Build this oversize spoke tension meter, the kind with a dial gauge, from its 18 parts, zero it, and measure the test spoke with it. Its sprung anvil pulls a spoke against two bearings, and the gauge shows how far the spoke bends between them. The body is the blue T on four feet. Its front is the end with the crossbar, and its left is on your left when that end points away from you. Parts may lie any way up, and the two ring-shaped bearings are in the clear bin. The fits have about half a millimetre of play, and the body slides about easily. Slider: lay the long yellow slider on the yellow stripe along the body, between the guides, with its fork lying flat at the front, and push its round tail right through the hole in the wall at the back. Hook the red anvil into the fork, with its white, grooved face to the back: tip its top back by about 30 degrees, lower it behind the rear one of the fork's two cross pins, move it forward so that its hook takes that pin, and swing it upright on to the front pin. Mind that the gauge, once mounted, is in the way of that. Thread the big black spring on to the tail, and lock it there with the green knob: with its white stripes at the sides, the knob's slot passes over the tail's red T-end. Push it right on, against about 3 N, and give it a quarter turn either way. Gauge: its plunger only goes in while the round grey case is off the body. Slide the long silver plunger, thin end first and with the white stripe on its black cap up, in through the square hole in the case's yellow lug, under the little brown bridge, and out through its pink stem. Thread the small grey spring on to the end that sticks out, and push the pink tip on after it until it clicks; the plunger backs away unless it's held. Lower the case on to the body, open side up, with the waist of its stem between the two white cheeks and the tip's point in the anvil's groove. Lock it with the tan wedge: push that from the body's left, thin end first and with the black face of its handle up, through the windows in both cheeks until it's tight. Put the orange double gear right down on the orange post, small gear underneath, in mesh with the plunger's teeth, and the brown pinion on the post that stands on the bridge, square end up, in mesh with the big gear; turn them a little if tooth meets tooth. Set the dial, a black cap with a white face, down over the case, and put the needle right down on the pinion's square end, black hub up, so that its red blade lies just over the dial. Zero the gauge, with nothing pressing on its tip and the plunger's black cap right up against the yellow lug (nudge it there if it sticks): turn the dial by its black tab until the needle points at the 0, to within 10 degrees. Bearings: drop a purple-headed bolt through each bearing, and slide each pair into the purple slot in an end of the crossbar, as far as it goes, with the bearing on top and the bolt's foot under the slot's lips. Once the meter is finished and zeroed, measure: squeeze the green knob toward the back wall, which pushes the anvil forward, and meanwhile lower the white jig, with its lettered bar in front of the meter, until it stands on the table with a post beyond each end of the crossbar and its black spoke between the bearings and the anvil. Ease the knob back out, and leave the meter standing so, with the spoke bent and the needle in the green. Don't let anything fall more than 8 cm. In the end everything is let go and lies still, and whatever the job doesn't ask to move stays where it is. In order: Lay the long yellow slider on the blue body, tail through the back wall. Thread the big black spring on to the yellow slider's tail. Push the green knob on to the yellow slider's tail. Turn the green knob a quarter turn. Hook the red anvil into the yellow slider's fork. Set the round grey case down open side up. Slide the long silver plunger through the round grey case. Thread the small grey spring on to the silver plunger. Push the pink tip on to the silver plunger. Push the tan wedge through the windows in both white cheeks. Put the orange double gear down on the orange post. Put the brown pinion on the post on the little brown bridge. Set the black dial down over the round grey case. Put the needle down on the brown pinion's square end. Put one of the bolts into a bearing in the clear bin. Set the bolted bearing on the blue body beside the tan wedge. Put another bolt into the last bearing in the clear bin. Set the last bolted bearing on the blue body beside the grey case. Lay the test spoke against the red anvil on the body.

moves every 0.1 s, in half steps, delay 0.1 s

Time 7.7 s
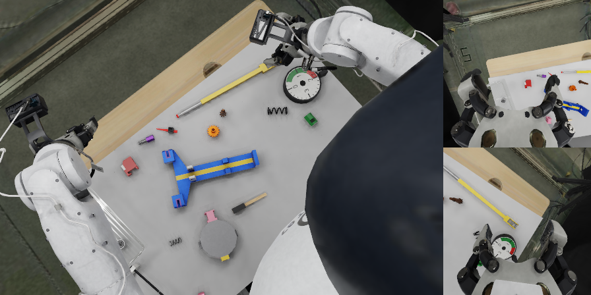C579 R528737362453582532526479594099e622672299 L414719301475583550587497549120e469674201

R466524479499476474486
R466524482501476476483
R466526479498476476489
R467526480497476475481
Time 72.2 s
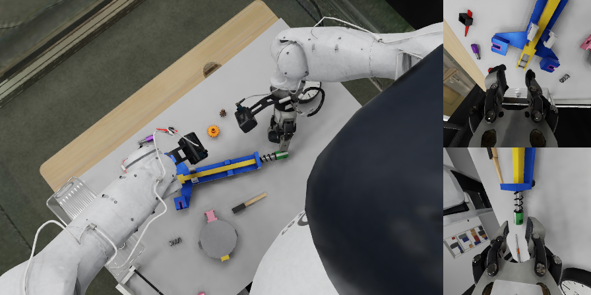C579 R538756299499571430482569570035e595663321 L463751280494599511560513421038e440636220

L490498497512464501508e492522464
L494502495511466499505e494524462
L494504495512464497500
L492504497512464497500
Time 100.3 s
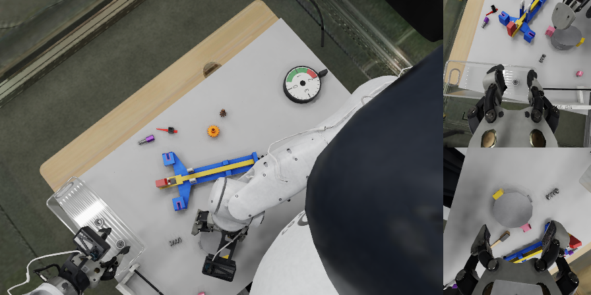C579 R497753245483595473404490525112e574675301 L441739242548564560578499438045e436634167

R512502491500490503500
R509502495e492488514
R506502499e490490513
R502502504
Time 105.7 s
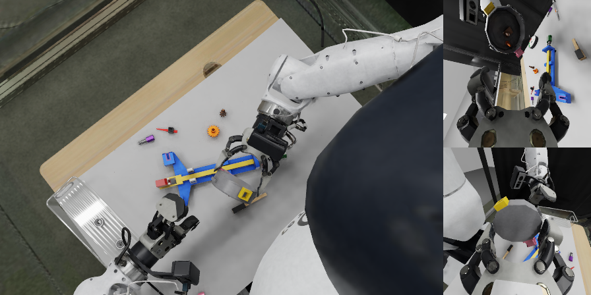C579 R507702271450504414414499550094e604655326 L487712261569507572521593470095e439643169

R501498508 L547472518537502511505e518530499
L527482511522500504500
L523486510516500505505
L526484512522500507505
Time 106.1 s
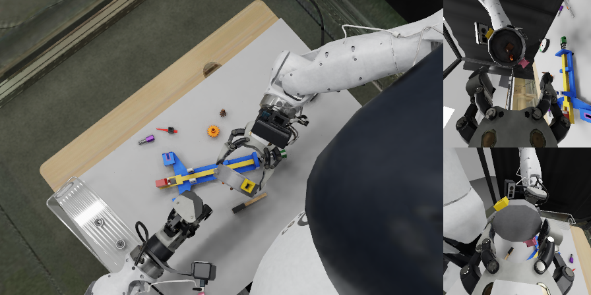C579 R507702272450503414414499550094e603653327 L493708264570498572514598489101e442648170

Re489484511 L531480512522500504500
Re487482513 L516490505512500504500e516518489
L514490505510500503500e518518486
L515490507512500501500
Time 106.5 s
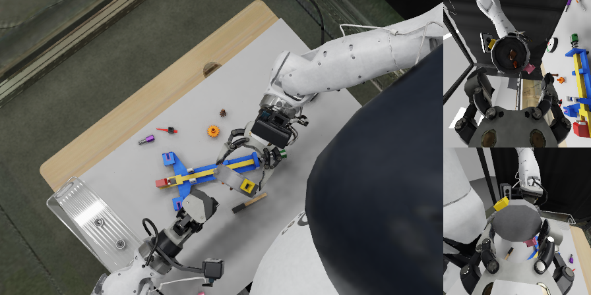C579 R507702272450503414414499550094e602651328 L498706266570492571510599500104e444651170

L515490507512500501500
L509494505509498505500
Re491486508 L509494505509498505500
Re489484511 L512490504509500502500e521520489
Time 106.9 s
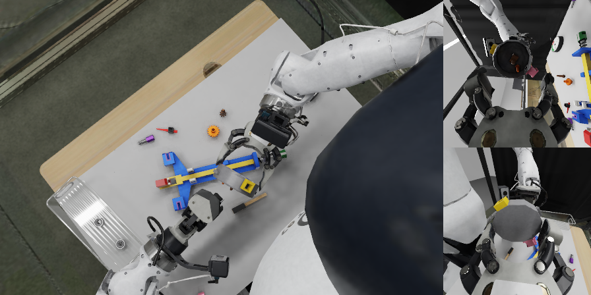C579 R506701272449502414414499551094e601651329 L501704267570489570508599508104e446653169

L514490505510500500500e525522487
L508494503506498499500
hold
hold
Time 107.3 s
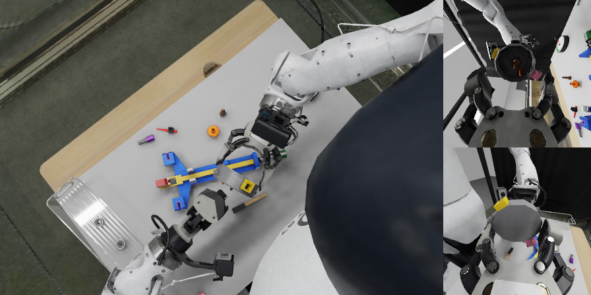C579 R507701272450503414414499550094e600649330 L502703268570486570508599512104e448656168

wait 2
L511496509
L518494516
L521490516
L516492512
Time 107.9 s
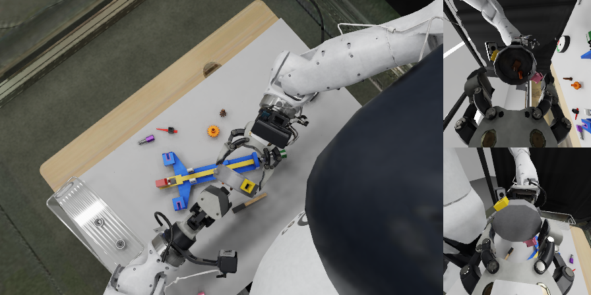C579 R507701272450503414414499550094e600649330 L505702270570487570507599511104e449657168

L513494513e516514495
L511496511e520516493
L510496510
L511496509
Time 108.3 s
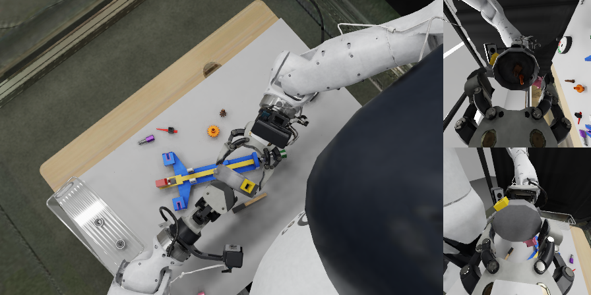C579 R507701272450503414414499550094e600649330 L507702272570487570507599512104e451659168

L513496510
L508496509
L505498504
L500498503e509506495
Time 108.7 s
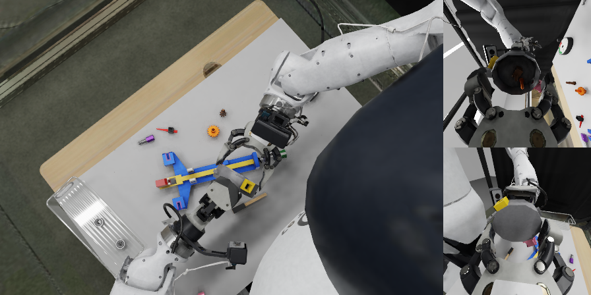C579 R507701272450503414414499550094e600649330 L509701273570487570508599511104e452660169

L500498500e509506495
hold
hold
L500500500502502501460
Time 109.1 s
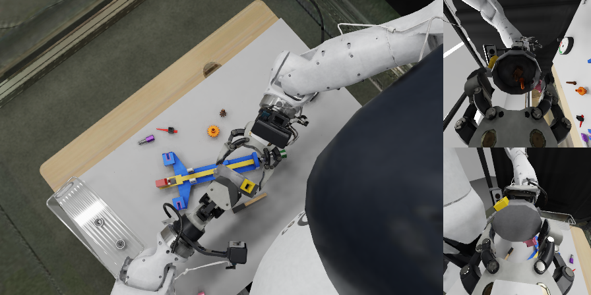C579 R507701272450503414414499550094e600649330 L508701274570486570508599512104e453660168

L500500500502502501460
L499500502502500501460
L499500502502500501460
L499500502502500501460
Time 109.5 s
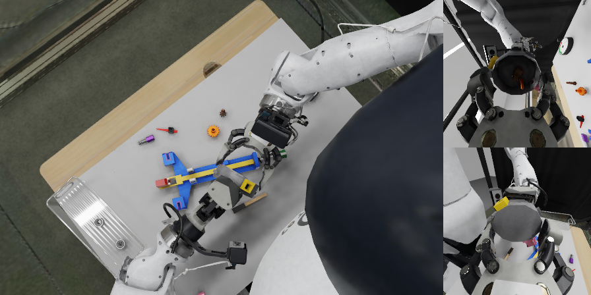C579 R507701272450503414414499550094e600649330 L509701273570486570507599512096e453660168

L500500500
L500500500
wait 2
R500500500500500500514
R500500500500500500512
R500500500500500500510
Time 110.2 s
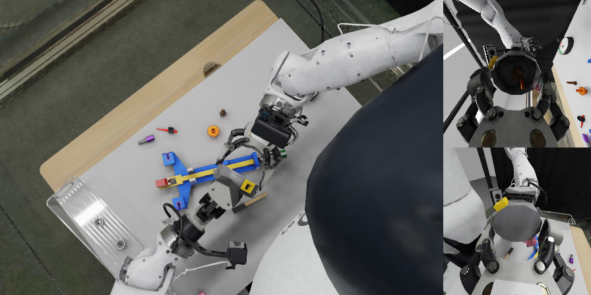C579 R507701272450503414414499550099e600649330 L509701273570486570507599512096e453660168

hold
hold
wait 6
R515500527
R531500552
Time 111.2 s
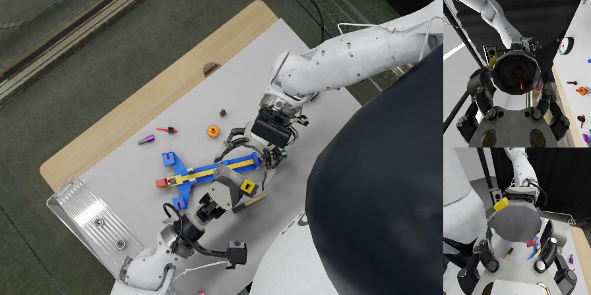C579 R507701272450502413413499550105e601649330 L509701273570486570507599512096e453660168

R542514560505504494500 L492504491497500500490
R552522550509504489500 L483508482
R540516530506502492500 L488506483496502502490
R540520520509504489500 L497516485486502505490e504494478
